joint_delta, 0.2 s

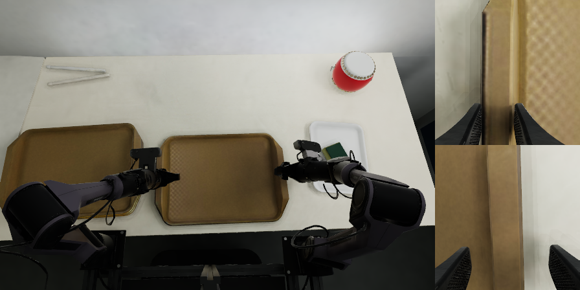R joints -20 99 -29 64 33 -69, 250 -255 45, 22 41 -89, 5 -91 -41, 63. L joints -43 92 -27 40 15 -83, 221 165 38, 33 -7 -94, 8 -99 10, 27. Camera -12 -13 942, 36 -1 -93, 3 -100 2

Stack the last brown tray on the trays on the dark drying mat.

R505532505563482423499 L500500500500500500473
